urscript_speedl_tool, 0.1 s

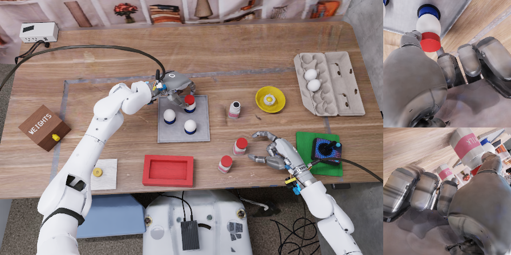R 218 969 315, -82 54 22, -26 0 -97, 63, tips -58 -128 233, -54 -202 234, -19 -137 131, 1 -142 128, 18 -151 119. L -11 965 500, 17 98 -5, 33 0 95, 34, tips -80 143 222, -81 189 223, -42 139 132, -21 145 131, -2 149 119. Camera 1036, 0 93 37, 100 0 0

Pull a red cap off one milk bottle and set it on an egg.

speedl(in_tool([0.000, 0.000, 0.000, 0.00, 0.00, 0.00]), a=5) # right
rq_move(77) # right
set_thumb([0.000, 0.000, 0.000]) # right
set_index([0.000, 0.000, 0.000]) # right
set_middle([0.000, 0.000, 0.000]) # right
set_ring([0.000, 0.000, 0.000]) # right
set_little([0.000, 0.000, 0.000]) # right
speedl(in_tool([0.000, 0.000, 0.000, 0.00, 0.00, -0.02]), a=5) # left
rq_move(118) # left
set_thumb([-0.026, -0.057, 0.007]) # left
set_index([-0.019, 0.051, 0.004]) # left
set_middle([0.000, 0.000, 0.000]) # left
set_ring([0.000, 0.000, 0.000]) # left
set_little([0.000, 0.000, 0.000]) # left
